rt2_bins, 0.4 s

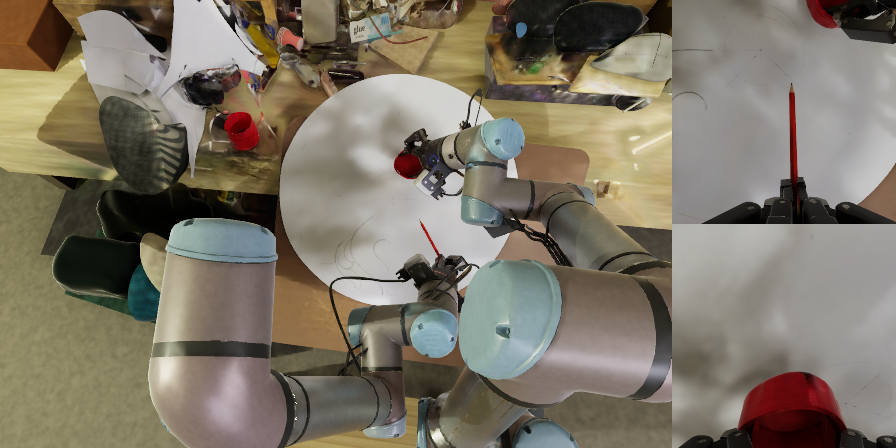R 592 -56 89, 25 50 -83, -73 -47 -50, 53. L 363 -153 48, 65 -15 -74, 45 -72 54, 6. Camera 82 0 982, 35 11 -93, 13 -99 -7

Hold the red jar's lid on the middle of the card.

0 128 128 128 128 129 128 0 128 128 128 128 128 128 255
